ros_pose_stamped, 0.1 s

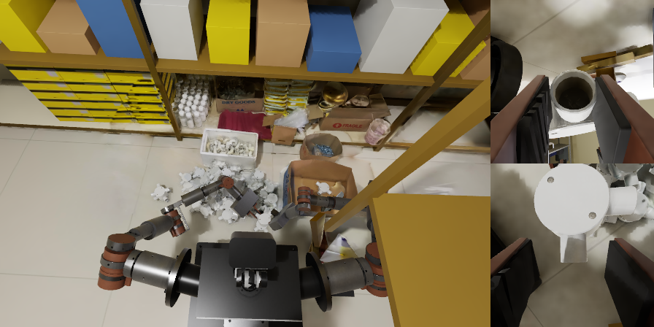R 283 -141 279, 4 35 -93, 75 -63 -20, 41. L 335 -50 212, -43 -65 -63, 81 -59 6, 24. Camera -89 23 1607, 47 0 -88, 3 -100 2
right_pose: {position: {x: 0.2833, y: -0.1406, z: 0.2790}, orientation: {x: -0.898, y: -0.402, z: -0.092, w: 0.155}}
right_gripper: {position: 0.0412}
left_pose: {position: {x: 0.3355, y: -0.0503, z: 0.2120}, orientation: {x: 0.811, y: 0.396, z: -0.371, w: 0.220}}
left_gripper: {position: 0.0236}

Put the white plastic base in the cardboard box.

right_pose: {position: {x: 0.2835, y: -0.1407, z: 0.2790}, orientation: {x: -0.898, y: -0.402, z: -0.092, w: 0.155}}
right_gripper: {position: 0.0420}
left_pose: {position: {x: 0.3365, y: -0.0498, z: 0.2158}, orientation: {x: 0.811, y: 0.392, z: -0.375, w: 0.219}}
left_gripper: {position: 0.0000}
